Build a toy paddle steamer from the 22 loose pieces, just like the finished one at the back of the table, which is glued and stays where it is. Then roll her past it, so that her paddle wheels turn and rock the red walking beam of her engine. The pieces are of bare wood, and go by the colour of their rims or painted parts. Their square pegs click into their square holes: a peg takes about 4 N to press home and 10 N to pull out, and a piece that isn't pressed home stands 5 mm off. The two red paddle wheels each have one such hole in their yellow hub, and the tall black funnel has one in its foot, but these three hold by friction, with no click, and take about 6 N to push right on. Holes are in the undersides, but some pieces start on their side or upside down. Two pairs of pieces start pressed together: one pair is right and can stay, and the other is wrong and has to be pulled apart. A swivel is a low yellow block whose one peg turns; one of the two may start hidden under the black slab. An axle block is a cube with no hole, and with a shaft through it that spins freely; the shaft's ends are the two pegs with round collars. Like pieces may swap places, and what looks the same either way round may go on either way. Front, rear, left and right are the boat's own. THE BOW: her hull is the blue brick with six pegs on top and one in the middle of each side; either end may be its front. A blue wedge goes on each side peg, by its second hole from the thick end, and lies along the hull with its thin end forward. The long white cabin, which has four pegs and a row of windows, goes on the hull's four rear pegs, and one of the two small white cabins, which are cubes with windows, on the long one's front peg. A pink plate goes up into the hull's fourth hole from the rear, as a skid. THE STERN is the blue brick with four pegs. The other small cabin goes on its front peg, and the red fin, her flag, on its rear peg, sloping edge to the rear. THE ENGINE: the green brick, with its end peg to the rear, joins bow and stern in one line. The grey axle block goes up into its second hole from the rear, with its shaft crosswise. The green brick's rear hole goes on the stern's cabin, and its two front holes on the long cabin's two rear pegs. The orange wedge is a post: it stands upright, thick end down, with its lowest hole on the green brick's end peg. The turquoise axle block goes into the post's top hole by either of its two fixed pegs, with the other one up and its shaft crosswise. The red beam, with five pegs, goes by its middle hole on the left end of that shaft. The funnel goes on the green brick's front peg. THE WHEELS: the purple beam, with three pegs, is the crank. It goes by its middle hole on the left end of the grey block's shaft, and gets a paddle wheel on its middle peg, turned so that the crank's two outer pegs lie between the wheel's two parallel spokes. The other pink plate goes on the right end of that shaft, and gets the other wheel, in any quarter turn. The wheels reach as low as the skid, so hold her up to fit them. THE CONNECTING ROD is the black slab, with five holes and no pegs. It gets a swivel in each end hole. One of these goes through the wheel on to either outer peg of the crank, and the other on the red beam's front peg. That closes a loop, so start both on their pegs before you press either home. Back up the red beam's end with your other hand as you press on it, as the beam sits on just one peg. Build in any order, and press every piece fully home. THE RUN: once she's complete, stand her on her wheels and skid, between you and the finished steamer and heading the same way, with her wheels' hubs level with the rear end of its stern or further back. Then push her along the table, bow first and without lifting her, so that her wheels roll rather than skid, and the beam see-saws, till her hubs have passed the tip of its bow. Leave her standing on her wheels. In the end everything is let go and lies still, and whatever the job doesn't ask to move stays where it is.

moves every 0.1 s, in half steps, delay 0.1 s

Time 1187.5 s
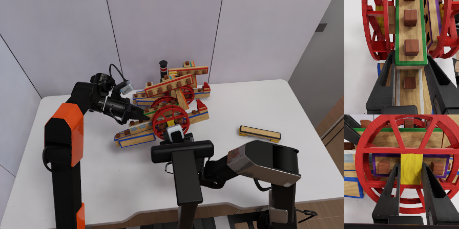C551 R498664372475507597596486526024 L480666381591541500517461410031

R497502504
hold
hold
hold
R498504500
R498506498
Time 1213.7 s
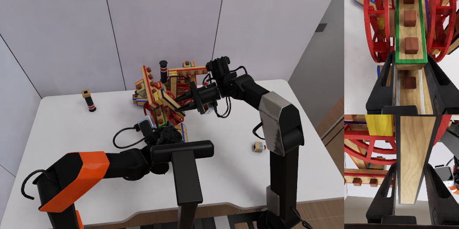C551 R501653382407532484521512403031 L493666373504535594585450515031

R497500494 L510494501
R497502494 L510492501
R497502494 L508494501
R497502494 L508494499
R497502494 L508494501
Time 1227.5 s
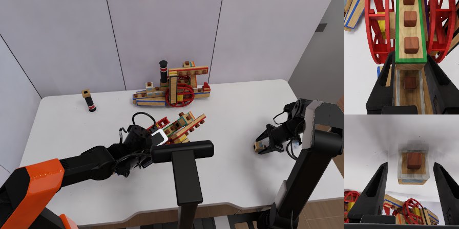C551 R584706373449586503495501400054 L482673359529565570556548433031

R498502500
R498502500
hold
R498502500498500500460
R498502500500500500460
R500502500500500500461
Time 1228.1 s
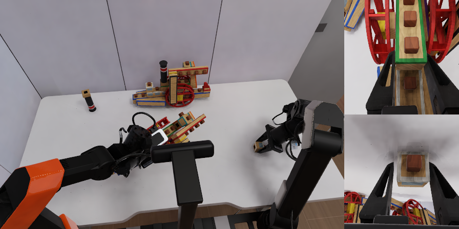C551 R584706373449586503495500400036 L482673359529565570556548433031

R500500498500500500470
R500500500500500500470
R500500500500500500470
R502480500
R502462500502500500490
R503456504
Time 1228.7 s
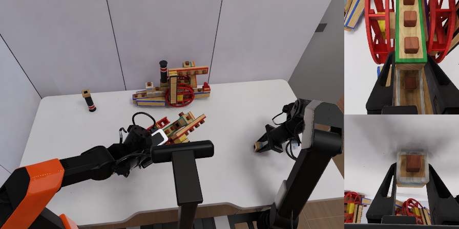C551 R583705372449586501495498400031 L482673359529565570556548433031

R503458504
R502474502
R502488502
R502494502
R502494502
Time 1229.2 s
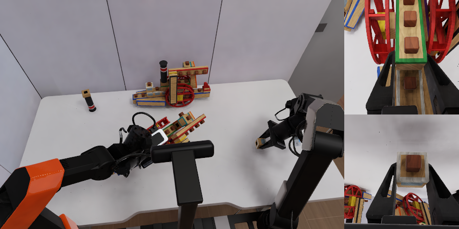C551 R584699372449586502495499400031 L482673359529565570556548433031

R502496502
R502496502
hold
hold
hold
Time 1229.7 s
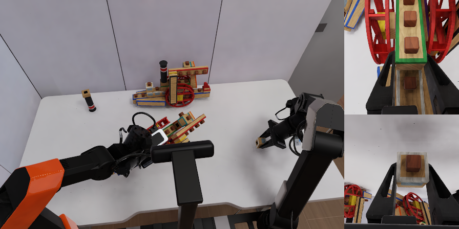C551 R584699373449586503495500400031 L482673359529565570556548433031

hold
R485502508508484497490 L474492517500490500490
R472506514517470492490 L449484534500480500490
R446506525532452488490 L407468550500466498490
R431504531540438487490 L382456557502458498490
R414500527542432487490 L360448550502452498490
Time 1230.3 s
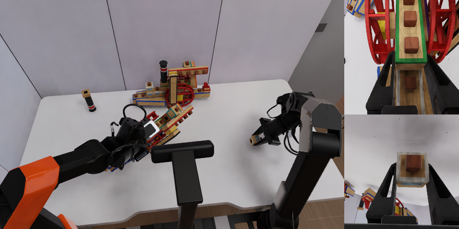C551 R577699377453588504520516403031 L471671365518566573564548440031

R408498526544432490490 L353446541504452499490
R400492521545430492490 L350448523504452499490
R397488517547430492490 L347448510502452498490
R387488514549430494490 L350448492502452498490
R381488513549430496490 L353446483504450499490
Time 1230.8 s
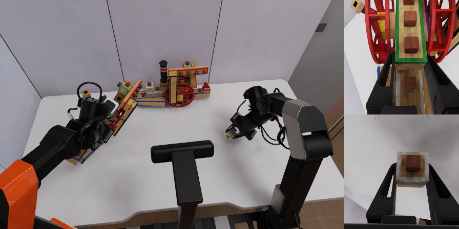C551 R553698383455588513572544447031 L437660372488566574582548470031

R373490512549432498490 L377454472504458499490
R369490511549434498490 L399462469504464501490
R358494508550434501490 L435474473502476500490
R352498503548434502490 L458482482500486500490
R349506496546438504490 L481490491500494498490
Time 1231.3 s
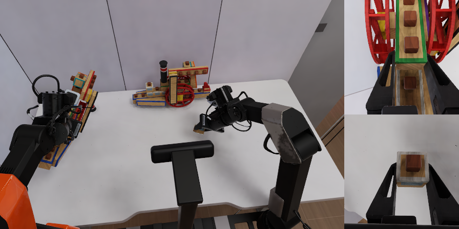C551 R521693385445580523583552520031 L412652367467565569587548496031

R347510494546442504490 L492496497
R349518482546446504490
R348522476544448506490
R352524460543450508490
R355524455543452508490
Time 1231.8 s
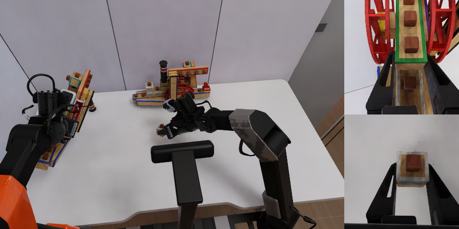C551 R484692382429566523556533576031 L411651366467565568588548497031

R363526438541454507490
R368524432539458509490
R392532433533464508490
R411538440527472508490
R454556466514486504490
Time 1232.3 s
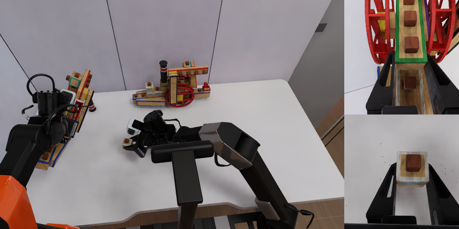C551 R454694367416552516521504598031 L411651366467565568588548497031

R482566486
R501550496
R502530498
R500510500
hold
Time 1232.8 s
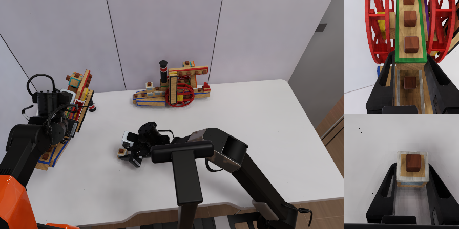C551 R450704364415551514517501599031 L411651366467565568588548497031

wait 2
R500512500
R500520502
R502516502
R504514501
R502506500
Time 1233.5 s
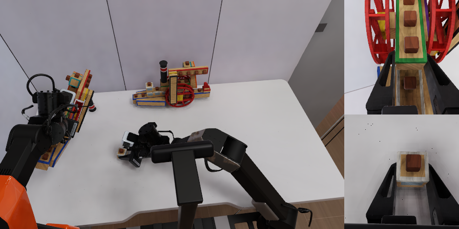C551 R450704364414549515517501598031 L411651366467565568588548497031

R500504500
hold
R502504500
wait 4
R500500500500500498521
R500500500500500498521
R500500500500500500518
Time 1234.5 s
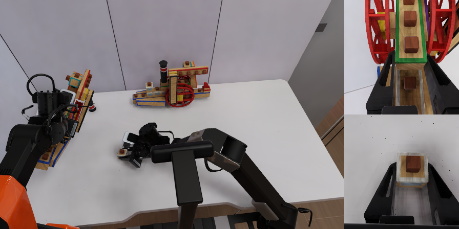C551 R450705364415550515517501598041 L411651366467565568588548497031

hold
hold
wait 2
R521484495
R544468490
R566454507500504502500 L507494505502504498490
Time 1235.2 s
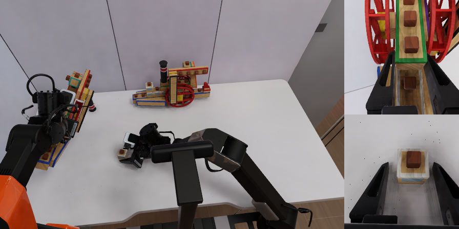C551 R452706363416551514517501598052 L411651366467565568588548497031

R572438523501508504500 L517488510504506497490
R584434555501518504500 L539464523515516494490
R591430572500522502500 L560444536521524491490
R602430582500526502500 L585418545530534486490
R609430579500528502500 L596404549534540484490
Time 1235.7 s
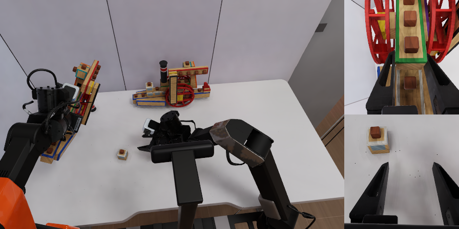C551 R471695375418552524529501596052 L419643370479560577590543492031

R614432567500530502500 L614414551531546482490
R619432562502530500500 L623430550524548483490
R624434553502530500500 L634456552514550486490
R627434547502530502500 L642474553510550487490
R633438533502532502500 L649494550506552487490
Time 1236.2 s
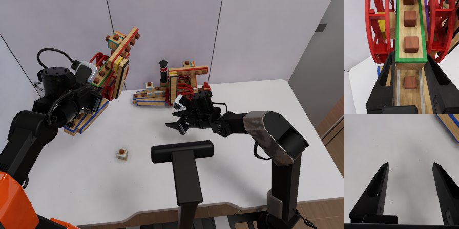C551 R500682392427553544552501585052 L447625380519542589588534465031

R636440526502532502500 L653508546504552488490
R638444510502532500500 L653518536499550490490
R639444504502534500500 L656522528499548492490
R638448492502536502500 L655532518497548492490
R641450488502538502500 L656542510495548493490
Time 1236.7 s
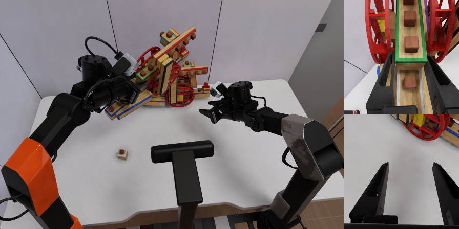C551 R533671397443554562574502567052 L481625387557536574569526433031

R642458478502540500500 L649560503493546495490
R643462474502540500500 L645572499490544497490
R640468466502542500500 L634590491486540500490
R640472462504546501500 L629600489486538500490
R637476453504548501500 L617612483483534504490
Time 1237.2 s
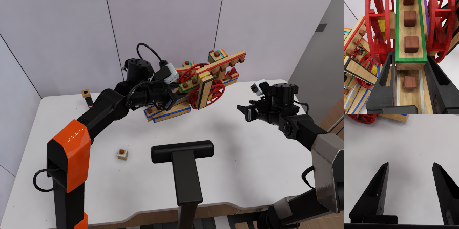C551 R568664393468555577593501538052 L513639385580538546543518411031

R636480449502550500500 L608620478481532506490
R631482440502550500500 L599624471479530505490
R627486436502552500500 L595624464481530506490
R621488425502556500500 L580614462483526506490
R614490416502556500500 L567606462483524504490
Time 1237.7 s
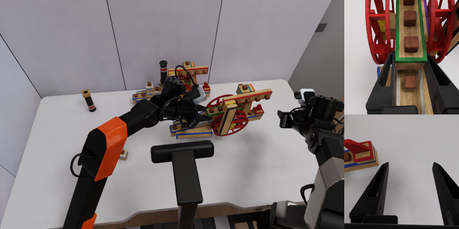C551 R602661381504555584600501494052 L536666380586547521521506402031

R594490415502552498500 L544584473490516501490
R577492419502548498500 L524570483494510499490
R553494434502536500500 L510542487496506499490
R535498448502526500500 L506520489
R516500472502514500500 L505498493
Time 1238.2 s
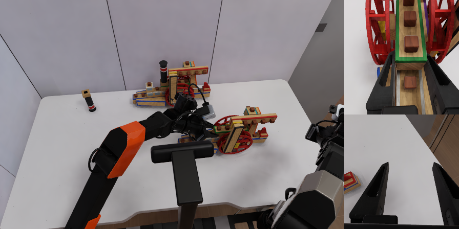C551 R622660363536554576590501457052 L543684376586550511513500401031

R504500488 L503494492
L503494490
L503494490
L501494490
L501494492
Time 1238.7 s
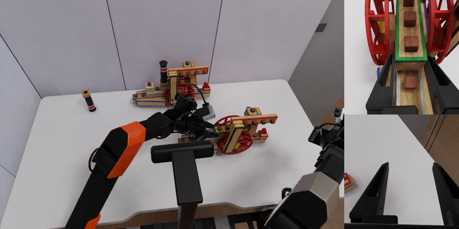C551 R624660361539554575588501453052 L543684376586550511513500401031

L501496494
L501496496
L501496496
L500496498
hold
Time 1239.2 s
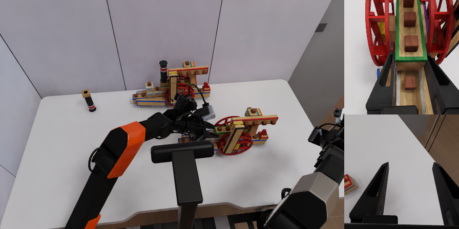C551 R624660361539554575588501453052 L543684375587549510512499401031

hold
hold
hold
hold
hold
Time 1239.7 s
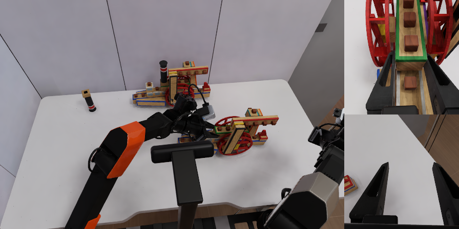C551 R624660361539554575588501453052 L543683375587549510512499401031

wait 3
L498506502501500494490
L497508504500498488490
L495508505500498488490
L496508503500498488490
L496508503500498488490
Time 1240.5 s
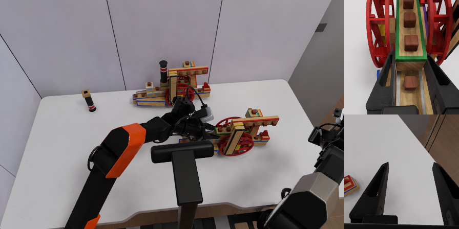C551 R624660361539554575588501453052 L543684375590542509511499401031

L496508503501498490490
L497506504501498490490
L497506504499498490490
L497506506
L497506506
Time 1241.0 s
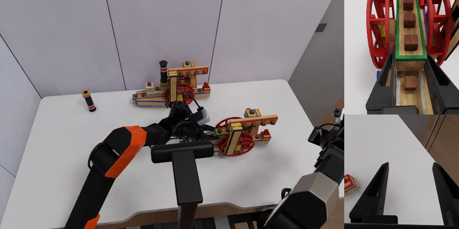C551 R624660361539554575588501453052 L543685374594534510510499401031

L497506506
L497506508
L497506506
L497506506
L497506506
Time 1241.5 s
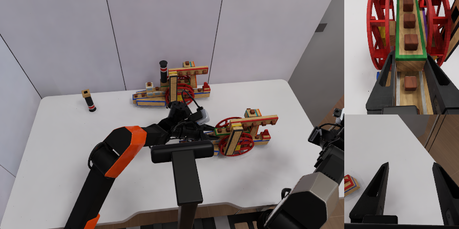C551 R624660361539554575588501453052 L543684374594533510511499401031

L497506504
L497506504
L500506502
L500506500
L500506500
L500506500
L500506500
L500506500
L500504500
L500504500
L500504500
L500504500
L500504500
L500504500500500502521
L500504498500500502521
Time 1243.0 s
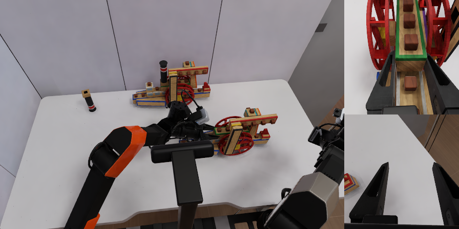C551 R624660361539554575588501453052 L543684375594533510511499401033

L498506498500500502518
L497518496495500505500
L499518496
L498514498
L500510498
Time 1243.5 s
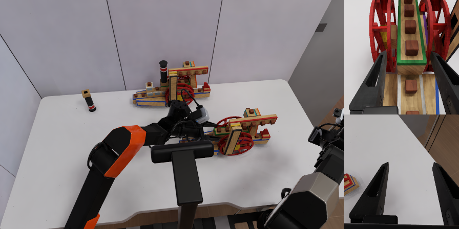C551 R624660361539554575588501453052 L543683375594532511511500401052

L474496497
L448484495500500500500
L417474501503500504500
L402464507509500509500
L376464508512500520500
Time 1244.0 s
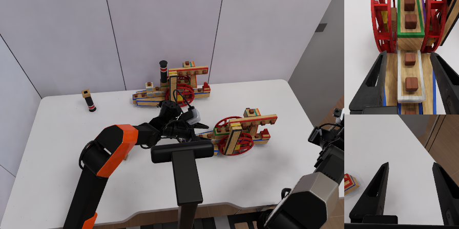C551 R624660361539554575588501453052 L533684375592537510510500401052

L356468505512500528500
L348464492508502529500
L347464480506506529500
L348474474504508529500
L348488472501508526500
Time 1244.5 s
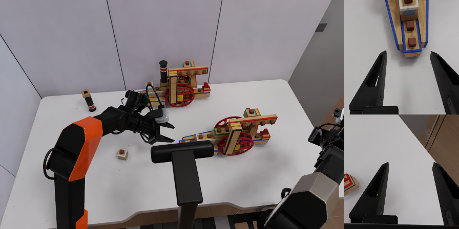C551 R624660361539554575588501453052 L498682372580560507502508400052

L352512479495510522500
L354530487492512517500
L355548497487512508500
L358562504484510502500
L369562503483504492500
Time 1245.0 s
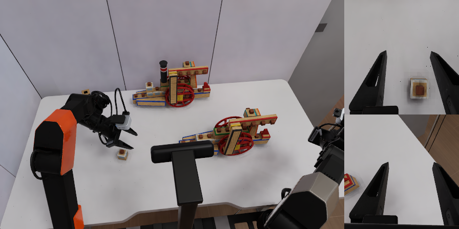C551 R624660361539554575588501453052 L463687366570571494485507401052

L381554499484502484500
L436548494488498486500
L487548494491496491500
L511528491
L506508497
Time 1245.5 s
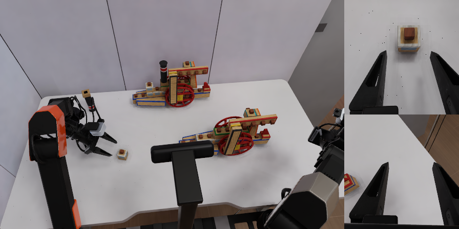C551 R624660361539554575588501453052 L446697365576564488483501401052

hold
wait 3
L512510500
L521520497
L525520495
L523516495
